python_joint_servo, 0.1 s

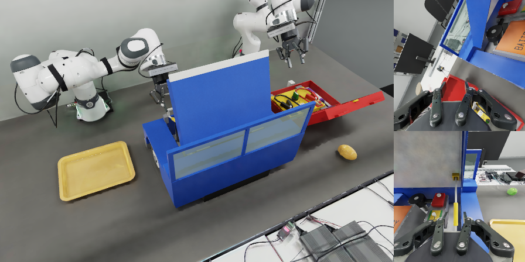R joints -43 76 108 -141 -115 80 97, 473 -195 308, 75 0 -66, 0 -100 0, 42. L joints -33 -26 17 -143 39 156 16, 545 381 417, 69 -5 -72, -65 -49 -58, 52. Camera 1335 -459 1077, -64 29 -71, 41 91 0
right.servo_j([-0.748, 1.335, 1.884, -2.466, -2.013, 1.397, 1.686])
right.gripper.move(0.042)
left.servo_j([-0.570, -0.445, 0.299, -2.492, 0.678, 2.727, 0.288])
left.gripper.move(0.052)

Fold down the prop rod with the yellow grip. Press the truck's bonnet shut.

left.servo_j([-0.683, -0.443, 0.349, -2.401, 0.571, 2.648, 0.438])
